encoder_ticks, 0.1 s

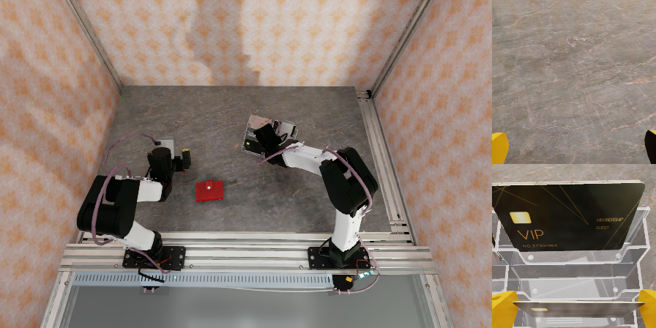R joints 36 108 66 -15 39 43, 413 -132 77, 72 -26 -65, -33 -94 0, 84. L joints -4 87 22 37 -11 -5, 372 289 64, 88 9 -47, 8 -100 -3, 93. Camera -165 1 938, 49 0 -87, 1 -100 0
2458,3275,2804,1877,2491,2543,84,2004,3036,2294,2472,1919,1991,93

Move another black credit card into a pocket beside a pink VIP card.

2461,3275,2799,1886,2492,2537,82,2004,3036,2294,2472,1919,1991,93
